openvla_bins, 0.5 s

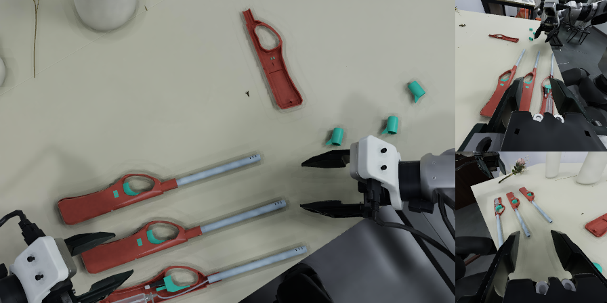R 101 43 791, -94 5 34, 8 -93 37, 47. L -124 118 724, 81 -30 50, 49 82 -30, 43. Camera 827, 0 -22 -97

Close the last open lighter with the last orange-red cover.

140 105 132 94 135 192 150 132 127 102 146 189 87 136
